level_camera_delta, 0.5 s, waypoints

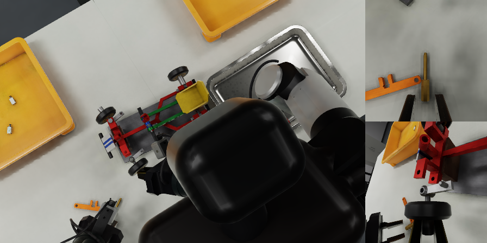R -98 1197 80, -81 56 15, 56 68 48, 14. L -203 1256 -50, 20 87 46, 90 2 -43, 24. Camera 1285, 0 98 18, 100 0 0

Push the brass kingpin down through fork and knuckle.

R500501500500500500486 L504516508500500500501
